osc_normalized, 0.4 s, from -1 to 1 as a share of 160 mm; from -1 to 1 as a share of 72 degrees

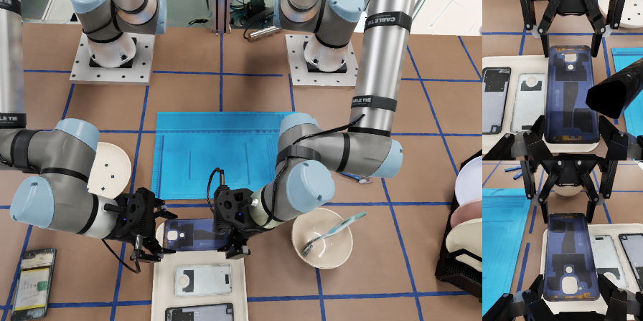R 656 -114 88, -1 64 -77, 100 1 0, 76. L 655 -4 89, 1 -47 -88, -100 -1 0, 76. Camera 853 -12 814, -48 7 -88, 4 100 7

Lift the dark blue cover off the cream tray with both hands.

[0.002, 0.002, 0.006, 0.000, -0.002, -0.001, 0.19, 0.003, 0.002, 0.007, 0.000, 0.000, 0.000, -1.00]
